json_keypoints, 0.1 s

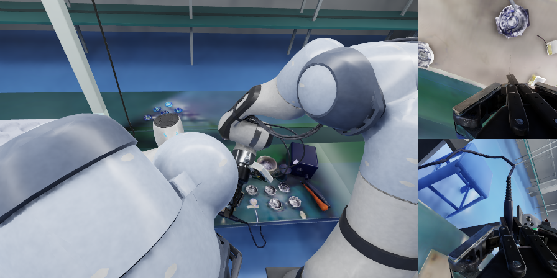R 213 -86 92, -86 31 -41, -22 49 84, 16. L 381 93 47, 11 -3 -99, -41 91 -7, 1. Camera -87 10 742, 71 -4 -70, -2 -100 4
{"right": {"points": [316.5, -122.6, 140.3, 217.0, -94.6, 76.7, 209.2, -77.1, 106.7]}, "left": {"points": [367.9, 96.7, 165.7, 377.0, 102.8, 45.8, 385.6, 83.6, 47.3]}}

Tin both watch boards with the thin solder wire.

{"right": {"points": [318.9, -119.1, 141.2, 217.7, -87.4, 84.2, 213.3, -77.5, 101.1]}, "left": {"points": [348.0, 100.2, 167.4, 368.7, 98.2, 48.8, 372.2, 78.7, 51.4]}}
